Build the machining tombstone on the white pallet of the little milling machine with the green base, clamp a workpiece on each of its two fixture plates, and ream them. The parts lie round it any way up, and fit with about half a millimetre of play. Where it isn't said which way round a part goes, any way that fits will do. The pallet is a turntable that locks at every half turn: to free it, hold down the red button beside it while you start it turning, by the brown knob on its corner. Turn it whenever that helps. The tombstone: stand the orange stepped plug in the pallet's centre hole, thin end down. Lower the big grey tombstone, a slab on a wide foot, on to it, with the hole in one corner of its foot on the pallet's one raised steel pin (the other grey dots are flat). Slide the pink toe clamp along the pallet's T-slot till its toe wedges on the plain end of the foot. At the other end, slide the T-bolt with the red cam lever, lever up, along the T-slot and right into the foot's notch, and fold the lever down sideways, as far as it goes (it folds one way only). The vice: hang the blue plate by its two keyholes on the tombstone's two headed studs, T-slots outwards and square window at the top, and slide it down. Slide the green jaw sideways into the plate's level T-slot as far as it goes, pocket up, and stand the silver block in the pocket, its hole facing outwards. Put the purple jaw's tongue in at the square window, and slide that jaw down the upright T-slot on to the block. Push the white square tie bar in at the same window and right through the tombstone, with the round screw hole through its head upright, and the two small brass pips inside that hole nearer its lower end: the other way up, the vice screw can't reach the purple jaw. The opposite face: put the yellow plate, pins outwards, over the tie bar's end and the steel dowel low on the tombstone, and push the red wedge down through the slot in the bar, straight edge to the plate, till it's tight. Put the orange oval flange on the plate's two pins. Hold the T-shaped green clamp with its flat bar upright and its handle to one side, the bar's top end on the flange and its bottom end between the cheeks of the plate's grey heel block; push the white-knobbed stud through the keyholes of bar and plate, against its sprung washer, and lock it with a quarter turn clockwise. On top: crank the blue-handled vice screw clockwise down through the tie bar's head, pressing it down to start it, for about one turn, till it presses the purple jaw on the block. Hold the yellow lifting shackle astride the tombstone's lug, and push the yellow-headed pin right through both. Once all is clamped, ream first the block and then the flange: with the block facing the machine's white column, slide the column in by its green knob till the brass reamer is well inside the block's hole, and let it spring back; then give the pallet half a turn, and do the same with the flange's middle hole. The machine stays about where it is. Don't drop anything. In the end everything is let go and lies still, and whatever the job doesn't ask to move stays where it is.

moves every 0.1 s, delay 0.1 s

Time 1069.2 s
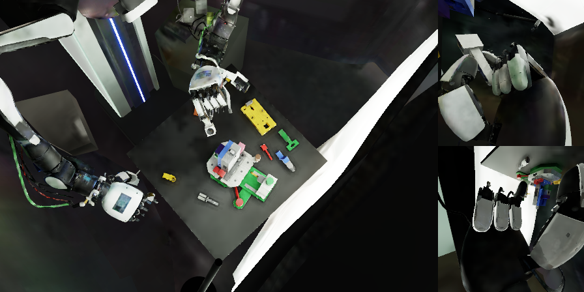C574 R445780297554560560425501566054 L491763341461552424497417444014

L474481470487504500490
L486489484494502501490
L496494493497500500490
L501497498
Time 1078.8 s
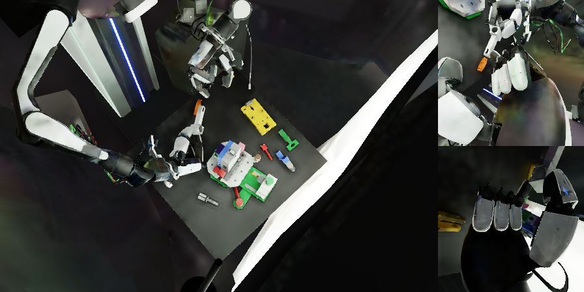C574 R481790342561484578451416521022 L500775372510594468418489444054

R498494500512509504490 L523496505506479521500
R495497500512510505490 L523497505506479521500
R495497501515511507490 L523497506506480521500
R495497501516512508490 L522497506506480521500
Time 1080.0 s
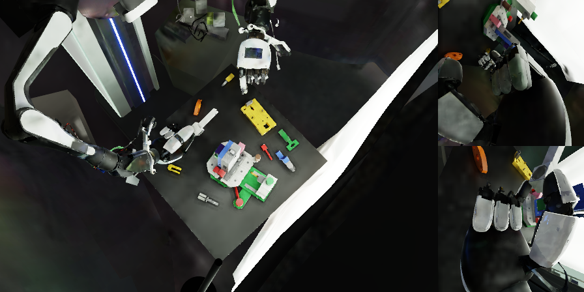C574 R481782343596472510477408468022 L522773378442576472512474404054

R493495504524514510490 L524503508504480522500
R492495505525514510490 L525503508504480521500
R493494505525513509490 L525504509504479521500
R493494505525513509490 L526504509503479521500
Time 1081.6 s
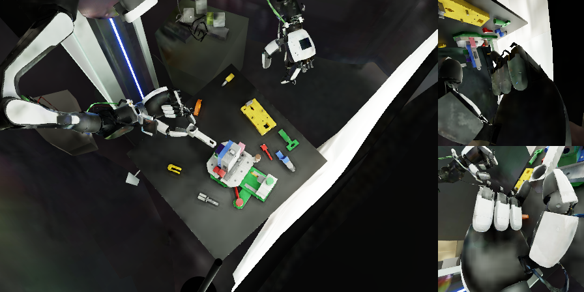C574 R479773342570553452445497416022 L546776386435539435574512433054

R515498492
R506501496
hold
hold
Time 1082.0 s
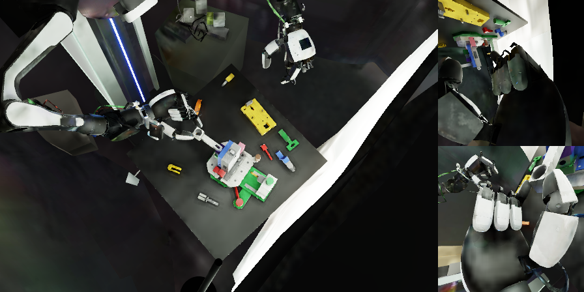C574 R483772339570553452443500418022 L546776386435539435574511433054

hold
hold
R500499501
R500498502499499500490
R500498502
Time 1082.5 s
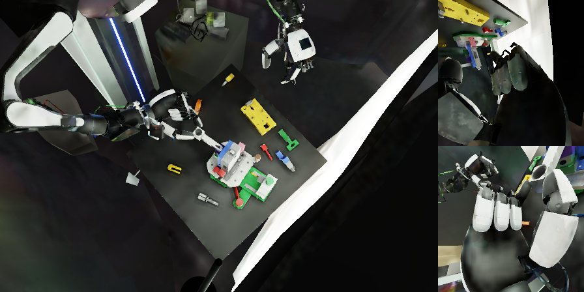C574 R483772339570553452444500417022 L546776386435539435574511433054

R501498501
hold
hold
hold
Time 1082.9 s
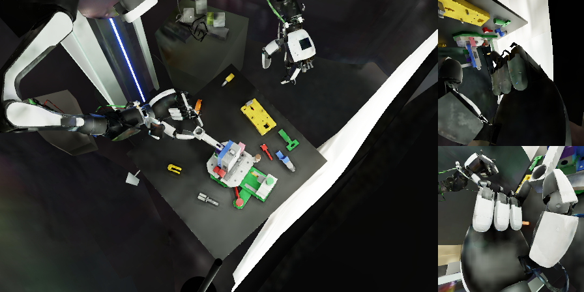C574 R484772340570552452444499417022 L546776386435539435574511433054

hold
R500499501
R499498501
hold
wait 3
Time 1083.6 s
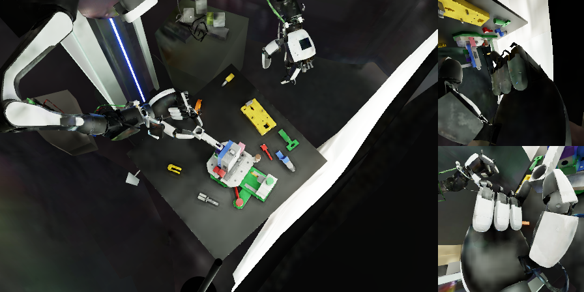C574 R484772340571552452444499417022 L546776386435539435574511433054

R501500499
R502501498
R504500498
R505500500
R504499498
R503499498
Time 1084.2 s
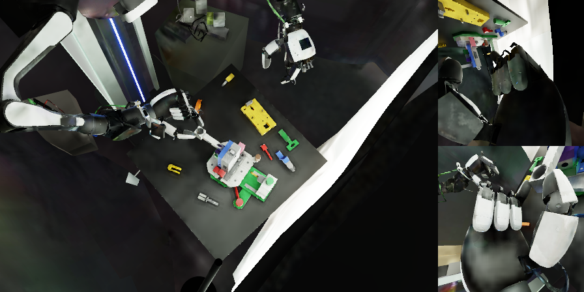C574 R485771340571553452444500417022 L546776386435539435574511433054

R504500496
R506501495
R506501495
R505501497
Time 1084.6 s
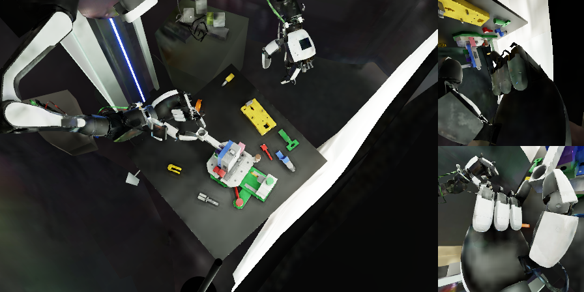C574 R486771338570553452444500417022 L546776386435539435574511433054

R505501499
R504500498
R503499498
R505500497
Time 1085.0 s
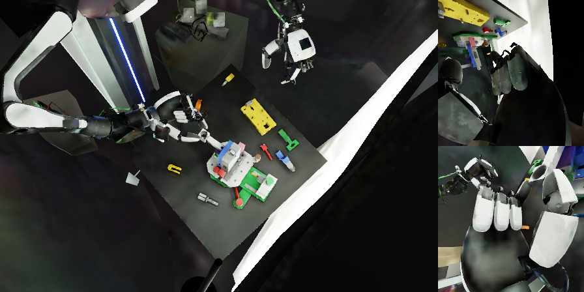C574 R488771337570553452444500417022 L546776386435539435574511433054

R506501496
R506501496
R507501496
R507501495
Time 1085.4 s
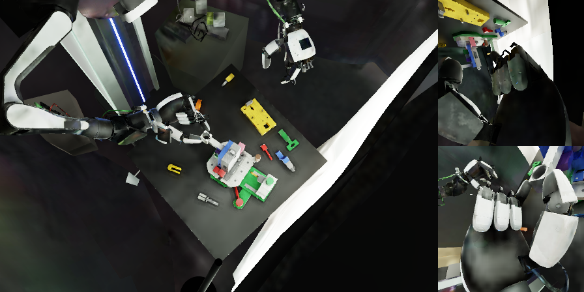C574 R489771336570553452444500417022 L546776386435539435574511433054

R507500496
R507500496
R507500496
R506501496
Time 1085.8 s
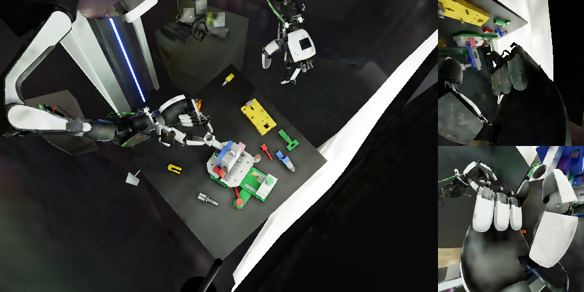C574 R492771334571553453444500417021 L546776386435539435574511433054

R507501495
R507501495
R507500495
R507500495
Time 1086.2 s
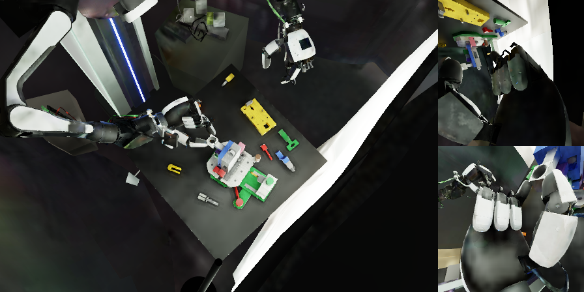C574 R494771333571553453445499417021 L546776386435539435574511433054

R507500495
R507500495
R507500495
R507500495
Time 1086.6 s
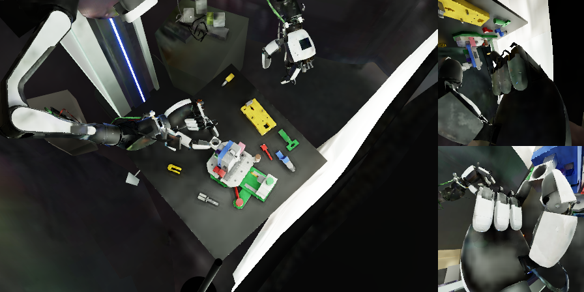C574 R496771331571553453445499417020 L546776386435539435574511433054

R507500495
R507500495
R507500495
R507500495
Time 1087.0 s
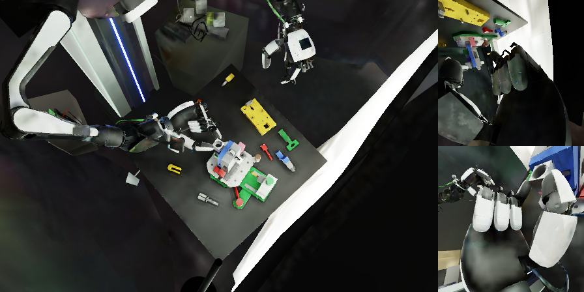C574 R498771330571553453445499417020 L546776386435539435574511433054

R507500495
R505500496
R504500497
R500500500
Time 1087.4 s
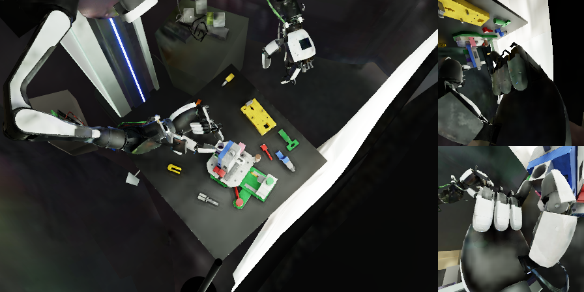C574 R499772329571552453445499416020 L546776386435539435574511433054

R500500500
hold
hold
hold
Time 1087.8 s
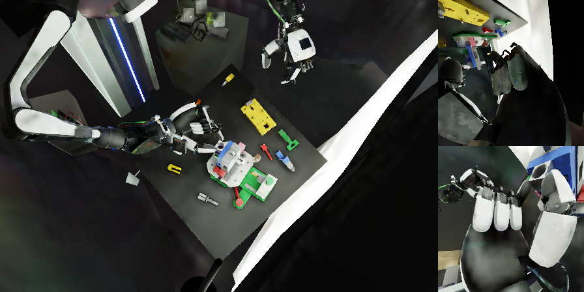C574 R499772329571552453445499417020 L546776386435539435574511433054

R501501499500500500530
R500501499500500501530
R500501499500500501521
R500500500500500500514
R500500500500500500509
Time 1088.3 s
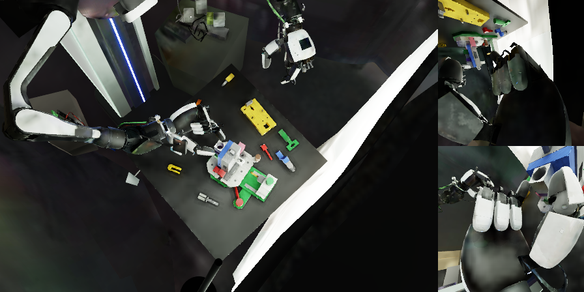C574 R500771329571552453445500417037 L546776386435539435574511433054

R500500500500500500507
R500501500500500500505
R500501500500500500505
R500500500500500500505
R500500501
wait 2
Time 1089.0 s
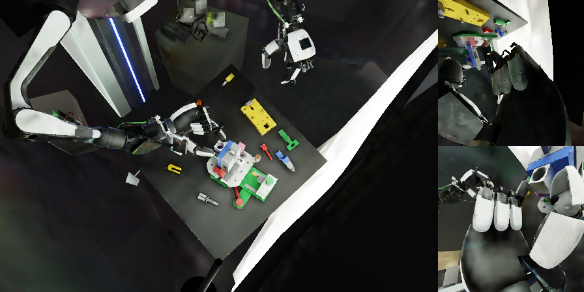C574 R500771329571552453445499417039 L546776386435539435574511433054

hold
R491494506 L498502488498500500480
R483488511 L496505476495501499480
R472479513507499502460 L493506466494499498487
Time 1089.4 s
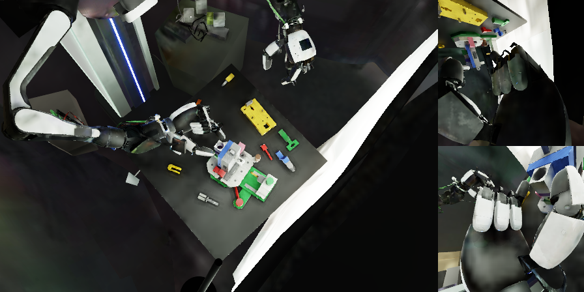C574 R498770330571552452444500417040 L546776384436539434574509433048

R464474510515498504460 L491507463495498496495
R469472484520498502474 L489504461496497498500
R478475461523499500493 L488504462498497498500
R496487441521501501500 L488503462499497499500
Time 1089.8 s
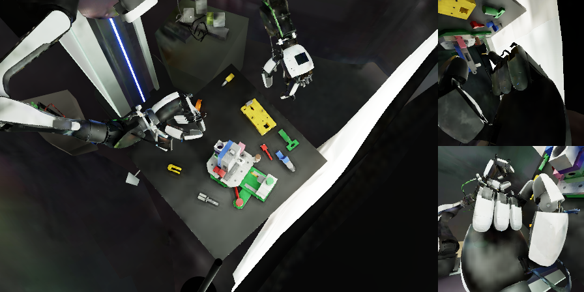C574 R488763333570566473449520416000 L545778371442543430577499436039

R510496433517501501500 L488502463500497501500
R524506438516504504500 L488502464502498501500
R532515447516507508500 L489502464503499501500
R537521457517511511500 L491501463504500501500
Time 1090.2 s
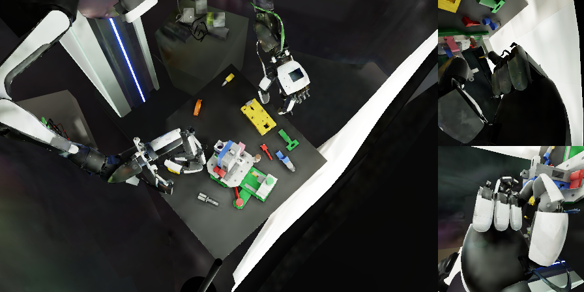C574 R491764309564576490442539428000 L543780359447548430579497439039

R540525464517514513500 L491501463505501501500
R540529472516516514500 L490501462506503501500
R540530476515517514500 L490502462507504501500
R539537483514518515500 L489503460507504501500
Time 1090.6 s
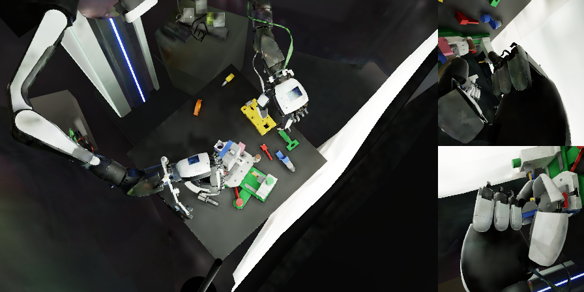C574 R503774295547588500422541453000 L542781347448558437578501437039

R538542487512519515500 L489504459508505501500
R531547494508515514500 L486511459510507500500
R526549500504510512500 L484516458510507500500
R516542503502505508500 L483522467507504501500
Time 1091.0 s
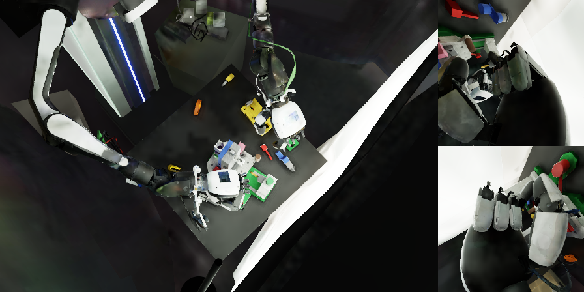C574 R514790288530595505407530479000 L539784333445567451572508431039

R508537505501502504500 L483525477503502501500
R503522505 L489518490
R500510502 L497509498
L502501500
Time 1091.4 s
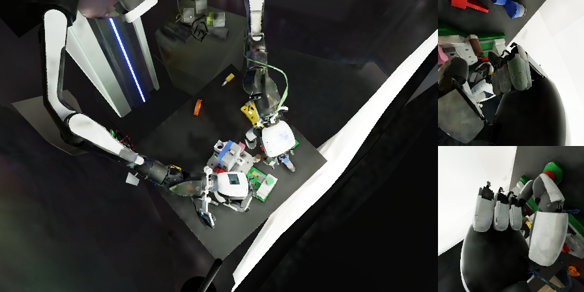C574 R517802290524597506405525482000 L533792326442569456569513429039

L503500500
hold
hold
hold
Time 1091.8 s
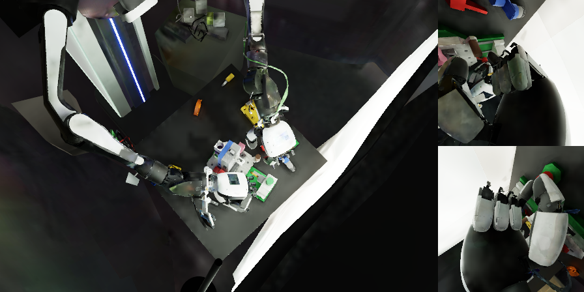C574 R517802289524597506405525482000 L533792326443569456569512429039

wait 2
R501502501 L499504499
R501505502500499499500 L498508497
R501504502 L498506498
R500507503 L496507498500500500500
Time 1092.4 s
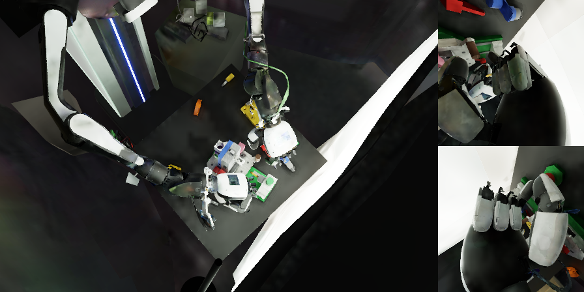C574 R517802289526597505405526482000 L534793326444570455570512430039

R500507502 L496507497
R500508502 L497508498
R499508502 L496508498
R499508502 L496508498
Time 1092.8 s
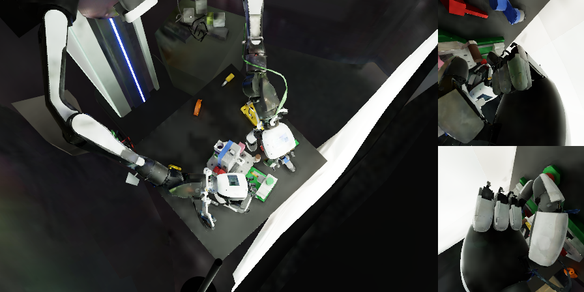C574 R518803289526596505405527482000 L533795325444569455571512430039

R499508502 L496508498
R500507503 L497506499500500501463
R499507503 L498503499500500501463
R499507503 L499501500500500500479
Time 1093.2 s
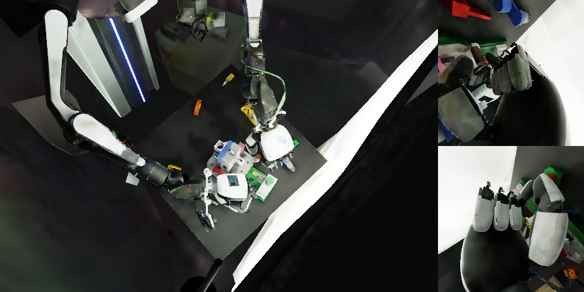C574 R518803289527596506406528482000 L532797324443569454571512430019

R498507503 L499501500500500500490
R498507503 L499501500501500500490
R498506503 L499501500501500500490
R498506503
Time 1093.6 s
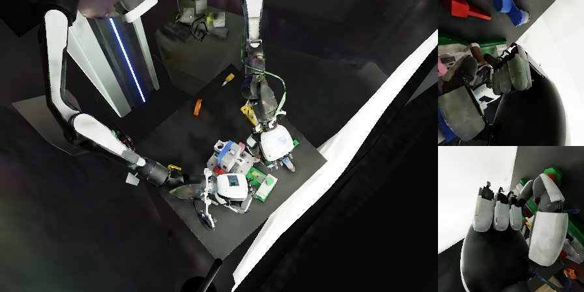C574 R518803289528596506406528482000 L533797324443569455571512430014

R498506502
R498505501
R498505501
R498506502
R498506501
R498505501
R498505502
R498505502 L499500503500498500490
R498505501 L499501506500497500490
R498505500 L498501508500497500490
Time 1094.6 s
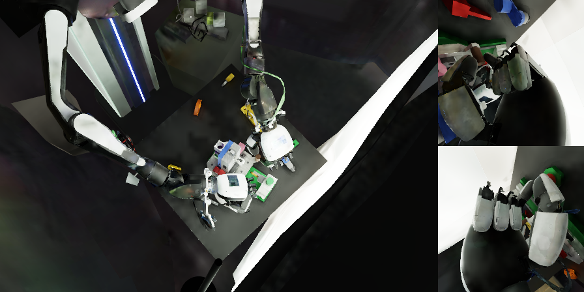C574 R518803289528596506406528482000 L532797324445569453572512432014

R498505501 L499501509500497500490
R498505501 L499501507
R498505501 L499501507500499499490
R498505501 L498501508500498499490
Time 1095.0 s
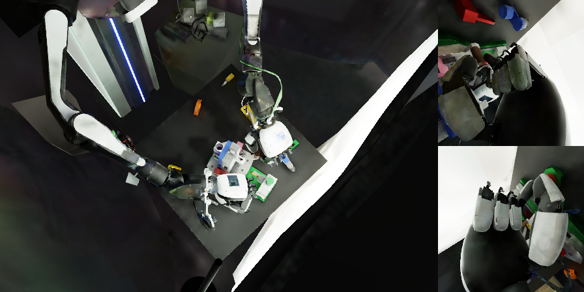C574 R518803289528596506406528482000 L532797326446569451575512435014

R498505502 L499501507
R498505502 L500501504
R498505501 L500500502
R498505501
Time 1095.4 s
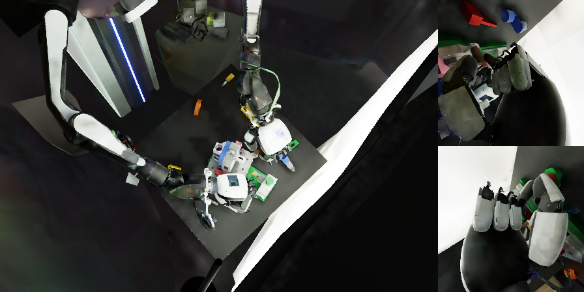C574 R518803289528596506406528482000 L531797328447569450576511436014

R498505500
R498505500
R498505501
R498505502
R498505502
R498505502
R498494501 L499500503500498500490
R497482500 L498500506500497500490
R491472496495496499500 L495500509500496500490
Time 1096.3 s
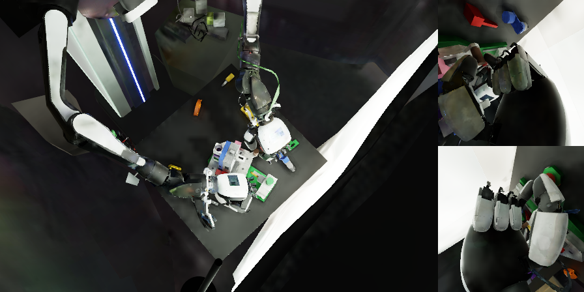C574 R518803289526597506405526482000 L531797329448569449576511437014

R486465490490491495500 L494500512500495500490
R481467485487489495540 L491500514501493500490
R477472483486489496540 L489501516501492500490
R477477485485488497540 L486500515500492500490
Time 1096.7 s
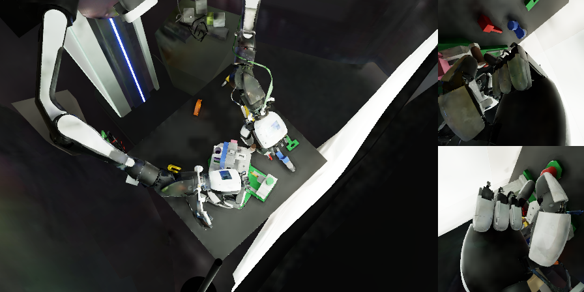C574 R513795288527596496409524466012 L528797333452569445581511443014

R478479488486487497540 L486500515500493500490
R477483489486487498530 L489500511501494500490
R478484489486488498520 L492500507501496500490
R485488492491493499512 L495500503
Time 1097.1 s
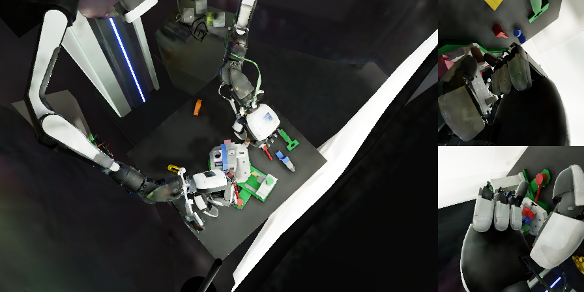C574 R504789285532593479419515444050 L524797338458569441586512451014

R487489494493494499508 L498500501
R488489495491493499506
R488490496491492499506
R492492496495495499505
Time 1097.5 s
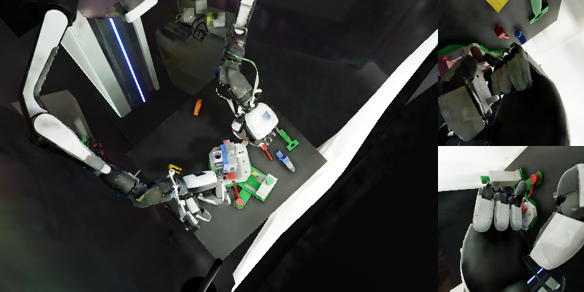C574 R500787283534590471424507435053 L523797338458569441587512451014

R493492496496496499505
R493492496495496499500
R492492496495495499500
R491491496495495499500
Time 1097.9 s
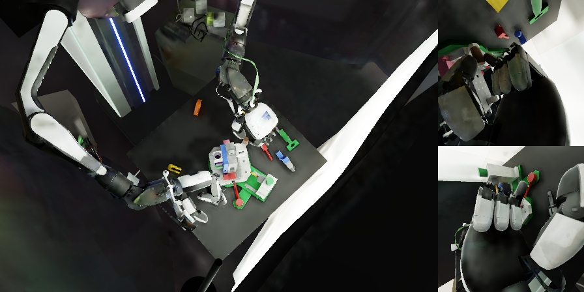C574 R498786283535588468428504431054 L523797338458569441587512451014

R492491497495495499500
R494492496496497499500
R496494497
R498495498
